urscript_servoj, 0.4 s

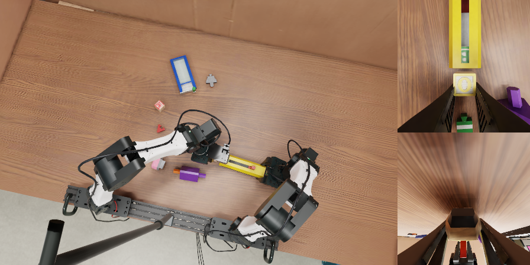R joints -29 103 51 -53 -26 64, 231 -295 23, 5 48 -88, -99 11 0, 50. L joints -47 117 73 -29 18 45, 252 -102 27, -5 -42 -91, -99 10 0, 29. Camera 55 -100 1172, 23 5 -97, 21 -98 0
servoj([-0.5061, 1.8012, 0.8824, -0.9202, -0.4623, 1.1096]) # right
rq_move(125) # right
servoj([-0.8252, 2.0450, 1.2773, -0.5069, 0.3124, 0.7930]) # left
rq_move(178) # left

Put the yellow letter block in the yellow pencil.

servoj([-0.5023, 1.7945, 0.8737, -0.9165, -0.4642, 1.1096]) # right
rq_move(143) # right
servoj([-0.8251, 2.0581, 1.2833, -0.5062, 0.3064, 0.7923]) # left
rq_move(195) # left
